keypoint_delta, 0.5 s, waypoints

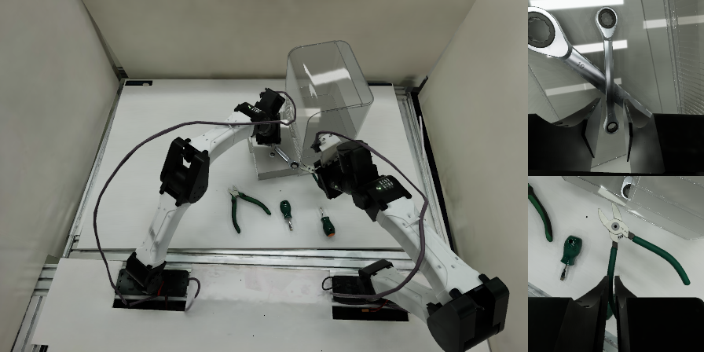R 151 743 380, -39 71 59, 83 0 56, 6. L 22 862 600, 23 86 46, 97 -20 -11, 24. Camera 913, -1 88 47, 100 1 0

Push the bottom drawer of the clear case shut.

R500500500505500503495500497 L446434502564467474569478511
